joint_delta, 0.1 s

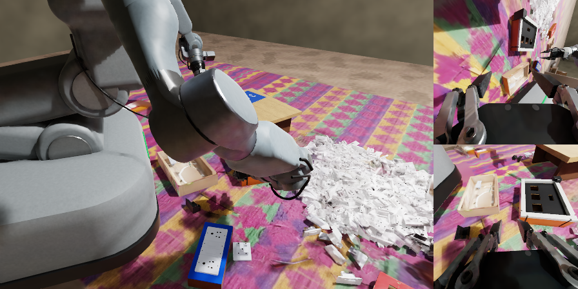R joints -43 45 -30 73 14 16 -51, 312 -99 96, -7 77 -63, 100 9 0, 35. L joints -20 -30 122 -69 -114 25 51, 337 333 170, 1 -71 -70, -1 -70 71, 85. Camera -5 -793 663, 28 81 -51, 95 -32 0

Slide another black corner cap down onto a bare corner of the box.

R479468498536490507511506
